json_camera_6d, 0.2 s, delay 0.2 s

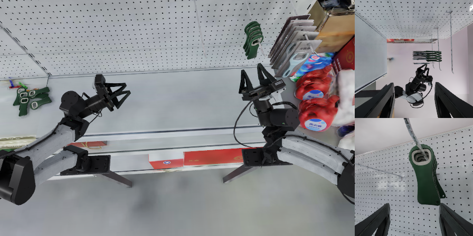R 248 -158 698, -36 -92 -17, 91 -39 16, 61. L -200 -108 799, 88 -46 14, -5 -39 -92, 53. Camera 928, -1 -39 -92
{"right": {"position": [0.248, -0.158, 0.698], "rotation": [0.215, 0.090, -0.972, 0.907, -0.387, 0.164], "gripper": 0.061}, "left": {"position": [-0.200, -0.108, 0.799], "rotation": [-0.479, -0.799, 0.364, -0.054, -0.387, -0.921], "gripper": 0.053}}

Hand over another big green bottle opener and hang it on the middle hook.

{"right": {"position": [0.229, -0.133, 0.701], "rotation": [0.188, -0.020, -0.982, 0.873, -0.454, 0.176], "gripper": 0.062}, "left": {"position": [-0.200, -0.108, 0.799], "rotation": [-0.479, -0.799, 0.365, -0.054, -0.387, -0.920], "gripper": 0.053}}
